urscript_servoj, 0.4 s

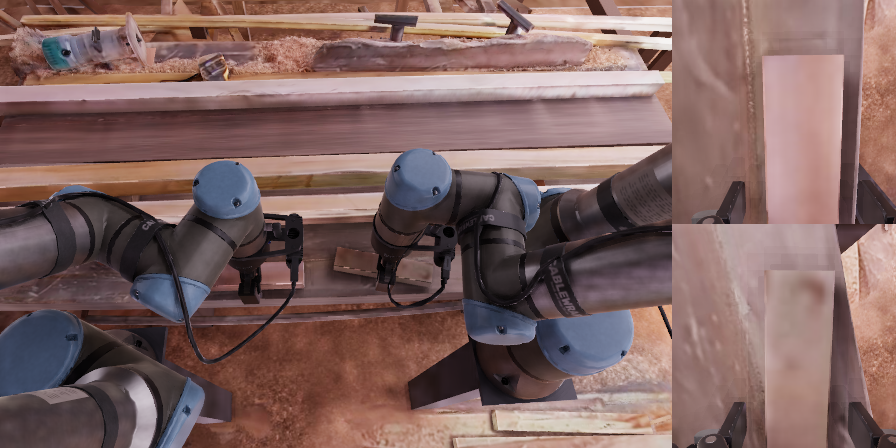R joints -9 -74 -154 -41 89 184, 172 -129 23, 0 0 -100, -97 23 0, 70. L joints -120 -77 -152 -40 92 61, 165 111 23, 0 0 -100, -100 1 0, 75. Camera -111 0 757, 45 -5 -89, -6 -100 3
servoj([-0.1542, -1.2877, -2.6965, -0.7082, 1.5568, 3.2124]) # right
rq_move(52) # right
servoj([-2.0872, -1.3471, -2.6553, -0.7051, 1.5995, 1.0691]) # left
rq_move(37) # left

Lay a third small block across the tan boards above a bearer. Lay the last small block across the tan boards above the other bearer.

rq_move(168) # right
servoj([-2.0871, -1.3491, -2.6554, -0.7029, 1.5995, 1.0692]) # left
rq_move(152) # left
